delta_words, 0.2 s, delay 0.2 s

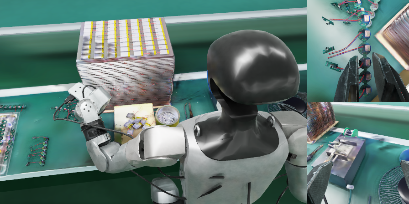R 420 542 435, -46 29 84, 88 4 47, 82. L -221 648 461, -40 86 33, 60 -3 80, 15. Camera 723, 0 79 62, 100 0 0

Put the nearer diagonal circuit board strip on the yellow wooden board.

R right 0 L right 19 up 2 near 17 tipaway 3 cw 7 tipleft 4 close 7
